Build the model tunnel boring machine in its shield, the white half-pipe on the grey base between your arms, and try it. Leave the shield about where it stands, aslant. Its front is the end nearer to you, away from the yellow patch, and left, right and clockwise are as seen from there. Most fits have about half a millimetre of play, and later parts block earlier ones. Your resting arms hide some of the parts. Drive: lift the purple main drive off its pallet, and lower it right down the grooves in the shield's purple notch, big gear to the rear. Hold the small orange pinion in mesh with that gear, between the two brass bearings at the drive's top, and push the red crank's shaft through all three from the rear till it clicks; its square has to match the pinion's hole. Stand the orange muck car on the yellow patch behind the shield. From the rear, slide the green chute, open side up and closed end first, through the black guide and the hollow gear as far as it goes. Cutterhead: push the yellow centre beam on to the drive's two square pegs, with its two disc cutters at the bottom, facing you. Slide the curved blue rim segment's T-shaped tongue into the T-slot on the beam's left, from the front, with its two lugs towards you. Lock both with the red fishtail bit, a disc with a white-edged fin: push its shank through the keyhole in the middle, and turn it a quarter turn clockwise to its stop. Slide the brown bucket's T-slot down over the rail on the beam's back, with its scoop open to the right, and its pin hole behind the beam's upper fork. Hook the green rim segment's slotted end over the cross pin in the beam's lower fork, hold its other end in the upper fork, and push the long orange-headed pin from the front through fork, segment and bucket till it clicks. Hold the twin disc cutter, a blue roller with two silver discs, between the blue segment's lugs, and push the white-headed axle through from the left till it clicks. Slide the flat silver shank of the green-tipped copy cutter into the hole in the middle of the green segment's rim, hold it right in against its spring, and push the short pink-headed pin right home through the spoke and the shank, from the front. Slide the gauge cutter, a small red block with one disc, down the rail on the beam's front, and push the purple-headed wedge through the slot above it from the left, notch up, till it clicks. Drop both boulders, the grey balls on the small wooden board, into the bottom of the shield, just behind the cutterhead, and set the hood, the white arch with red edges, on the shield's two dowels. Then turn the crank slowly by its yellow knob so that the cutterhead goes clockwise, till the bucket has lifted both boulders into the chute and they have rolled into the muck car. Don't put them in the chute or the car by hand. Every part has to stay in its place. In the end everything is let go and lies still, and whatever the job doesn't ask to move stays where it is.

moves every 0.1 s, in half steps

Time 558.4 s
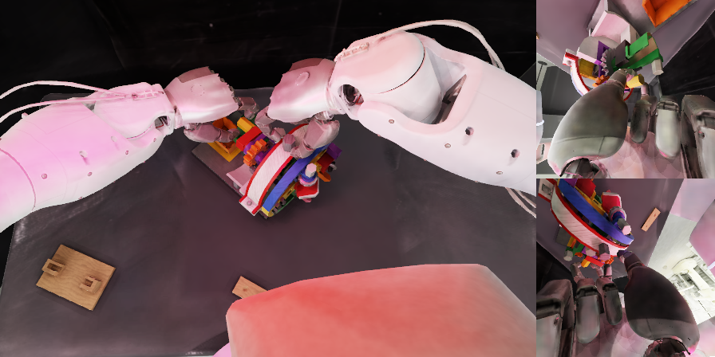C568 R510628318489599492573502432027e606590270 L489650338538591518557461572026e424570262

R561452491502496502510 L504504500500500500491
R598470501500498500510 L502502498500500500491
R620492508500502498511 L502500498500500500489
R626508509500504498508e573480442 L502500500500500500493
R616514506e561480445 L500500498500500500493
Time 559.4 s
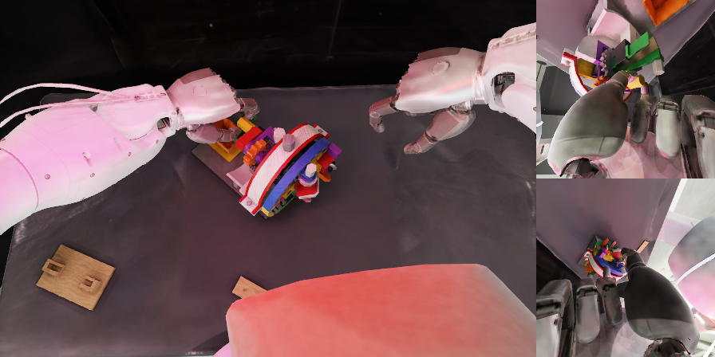C568 R552627319490599492572502431042e629585251 L489650338538590519557461573017e424570262

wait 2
L500498500
L502494500
L502490500
L502486500
L500484500
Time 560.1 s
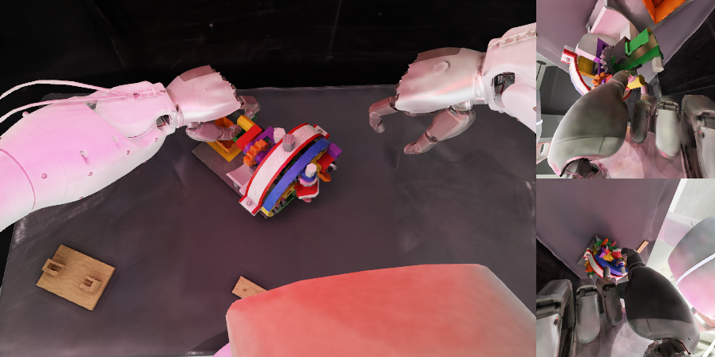C568 R552627319490599492572502431042e629585251 L489648338538590519557461573017e424569262

L500484498
L498482496
L498484496
L496486496
L495484494
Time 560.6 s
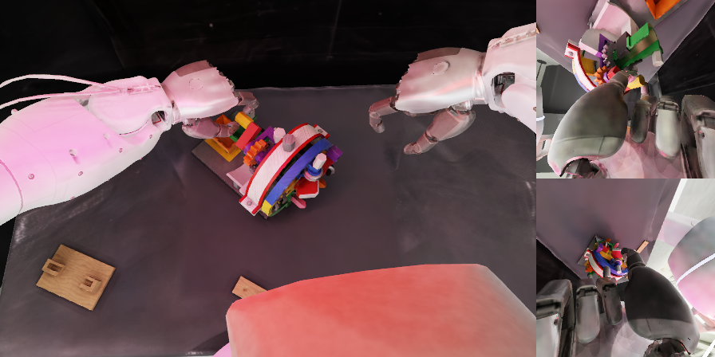C568 R552627319490599492572502431042e629585251 L489644338538590519556461573017e422567260

L495486492
L493488491
L491488491
L491490489
L491492489
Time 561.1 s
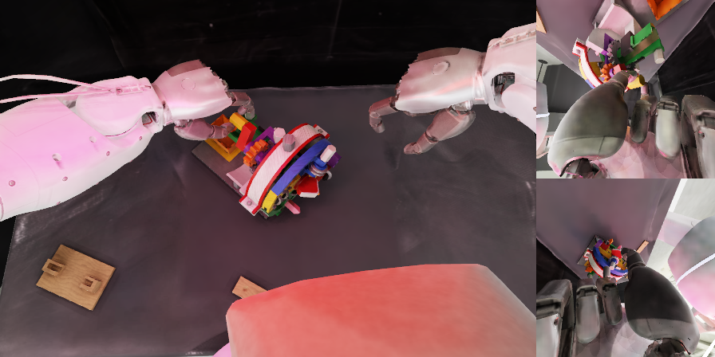C568 R552627319490599492572502431042e629585251 L486641335538590519556461573017e420565257

L491492489
L491494489
L489496489
L489498489
L489500487
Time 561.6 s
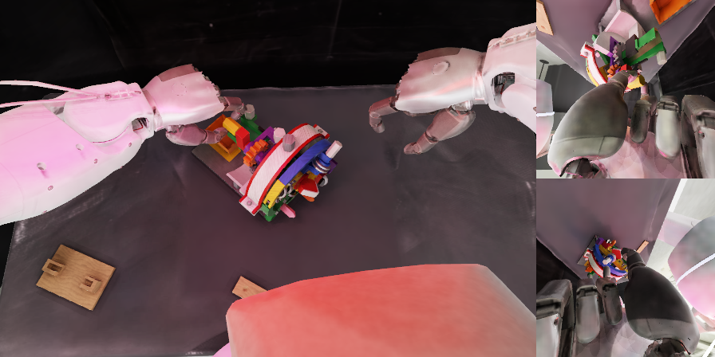C568 R552627319490599492572502431042e629585251 L484640332538590519557461573017e417564254

L489502487
L491502489
L491504489
L491506489
L491508491
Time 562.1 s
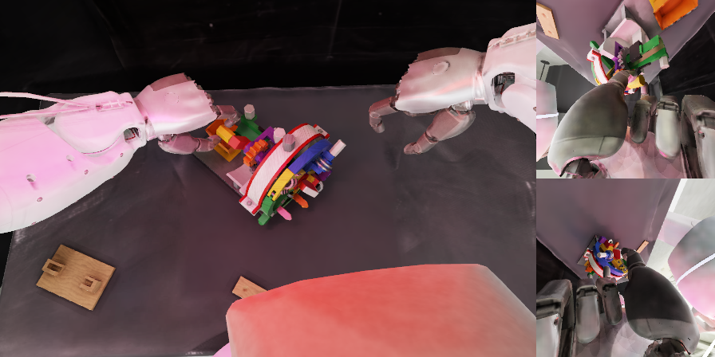C568 R552627319490599492572502431042e629585251 L481641329538590519557461573017e415564252

L491510491
L493512491
L493512491
L495512494
L496514496
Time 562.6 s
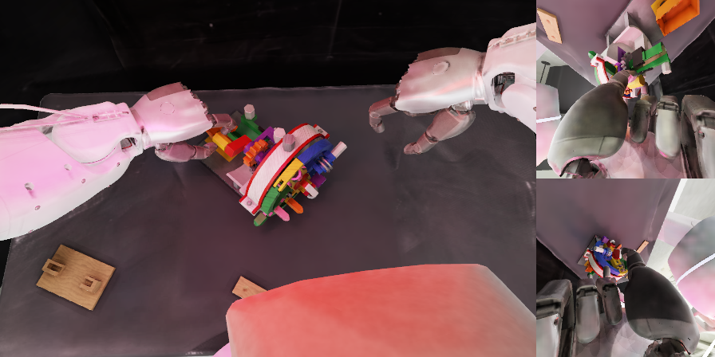C568 R552627319490599492572502431042e629585251 L479645327538590519557461573017e414565251

L496516496
L496516496e496514500
L498516498
L500516500
L502516502
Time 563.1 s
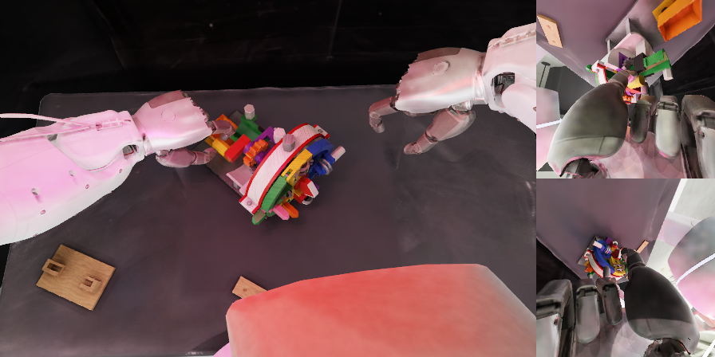C568 R552627319490599492572502431042e629585251 L478649327538590519557461573017e414568252

L502516502
L504516502
L506514505
L505512506
L507512507
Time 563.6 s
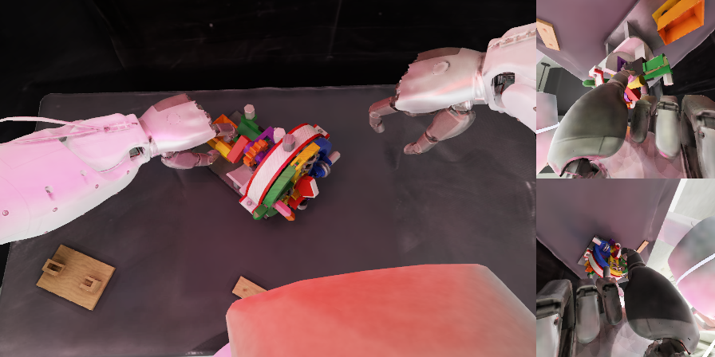C568 R552627319490599492572502431042e629585251 L480653328538591519557461573017e416570254

L509512509
L509510509
L509508509
L509508511
L511506511
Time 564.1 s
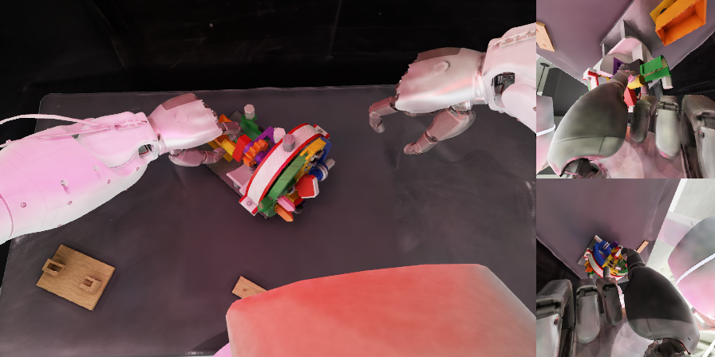C568 R552627319490599492572502431042e629585251 L482656330538591519557461572017e418571258

L511504511
L511502511
L513500513
L513498513
L513496513
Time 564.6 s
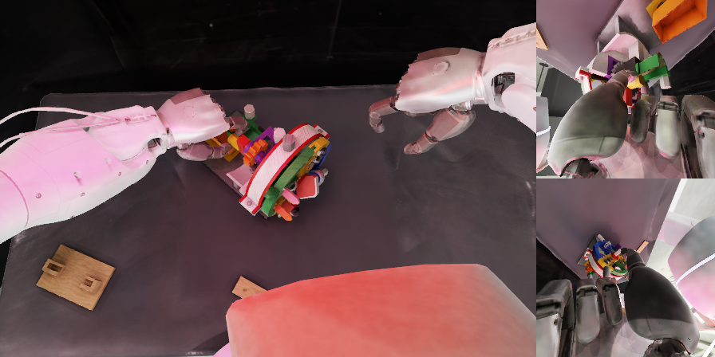C568 R552627319490599492572502431042e629585251 L485656333538591518557461572017e421573260

L511494511
L511492511
L513490513
L513488513
L511486511
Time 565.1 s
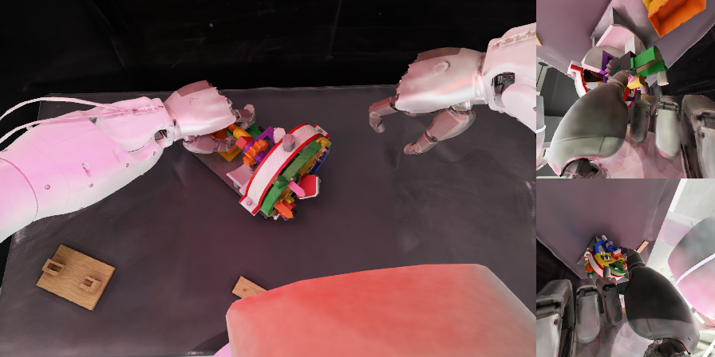C568 R552627319490599492572502431042e629585251 L487655336538591518557462573017e423572262

L509486509
L509482509
L509480509
L507480507
L506480505
